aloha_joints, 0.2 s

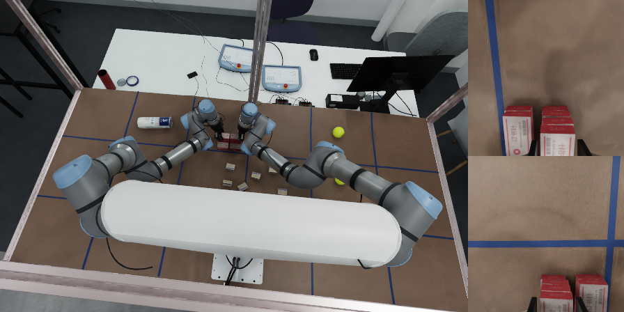R joints 42 -9 18 -54 120 152, 687 51 63, 0 15 -99, -100 -1 0, 49. L joints -51 -143 -50 -127 -131 -149, 687 163 63, 0 -26 -97, 100 -1 1, 50. Camera -162 29 1573, 43 3 -90, 9 -100 1
[-0.885, -2.491, -0.876, -2.209, -2.293, -2.607, 0.57, 0.736, -0.155, 0.312, -0.943, 2.092, 2.650, 0.56]

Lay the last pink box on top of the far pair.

[-0.888, -2.484, -0.892, -2.199, -2.298, -2.604, 0.61, 0.740, -0.184, 0.387, -0.990, 2.096, 2.647, 0.61]
